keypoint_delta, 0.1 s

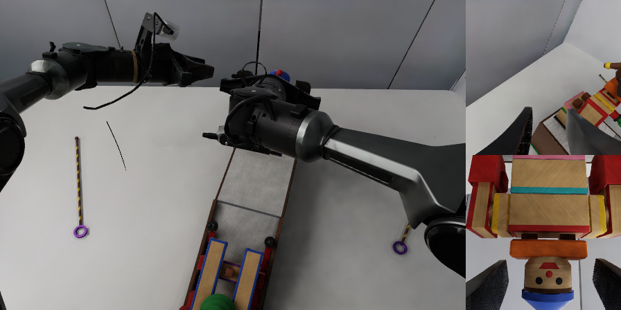R 77 433 463, 24 53 81, -96 0 29, 71. L -60 444 530, 85 36 40, 51 -36 -78, 26. Camera 665, 0 81 58, 100 0 0

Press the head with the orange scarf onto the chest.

R501493500497495503507494501 L500500500500500500500500500
